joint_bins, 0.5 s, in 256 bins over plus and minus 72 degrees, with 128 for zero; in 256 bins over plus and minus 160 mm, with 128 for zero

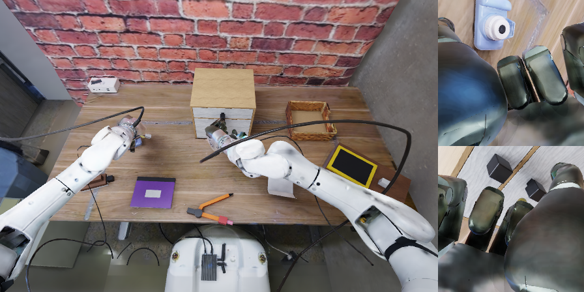R joints -8 -38 -65 -108 -104 33 28, 633 -25 161, 69 -33 -64, -29 -94 17, 47, tips 40 -134 242, 40 -192 243, 32 -140 150, 53 -143 143, 67 -149 120. L joints 22 57 51 -96 61 9 -44, 626 364 81, 2 40 -91, 100 -6 0, 74, tips -15 126 242, -16 215 239, 4 149 142, 22 154 133, 41 162 118. Camera 148 3 833, 52 0 -85, 1 -100 0

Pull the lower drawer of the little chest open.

129 130 125 129 125 129 129 123 128 128 128 128 128 128 128 128 128 128 128 128 128 128 128 128 128 128 128 128 128 128 195 128 128 128 128 128 128 128 128 128 128 128 128 128 128 128
